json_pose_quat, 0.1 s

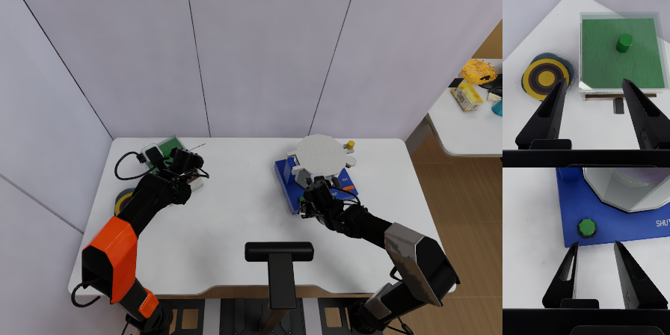R 314 -163 106, 63 9 -77, 15 -99 1, 38. L 352 295 222, 64 46 -61, 59 -81 1, 60. Camera -81 49 943, 53 -2 -85, -1 -100 2
{"right": {"position": [0.314, -0.163, 0.106], "rotation": [0.020, -0.938, -0.074, -0.337], "gripper": 0.038}, "left": {"position": [0.352, 0.295, 0.222], "rotation": [0.134, -0.853, -0.279, -0.419], "gripper": 0.060}}

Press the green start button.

{"right": {"position": [0.302, -0.167, 0.109], "rotation": [0.021, -0.938, -0.077, -0.337], "gripper": 0.042}}
